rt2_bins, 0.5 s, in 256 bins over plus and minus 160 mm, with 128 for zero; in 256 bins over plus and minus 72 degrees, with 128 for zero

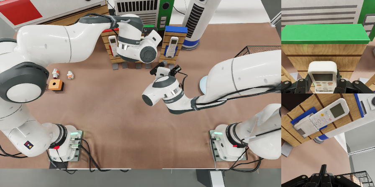R 389 -201 227, 74 -59 -33, 0 -49 87, 0. L 557 10 260, 78 2 -63, 3 -100 0, 47. Camera -53 22 929, 36 1 -93, 0 -100 -1

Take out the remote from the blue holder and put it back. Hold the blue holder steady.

0 130 126 129 128 129 128 31 108 128 141 130 128 125 0
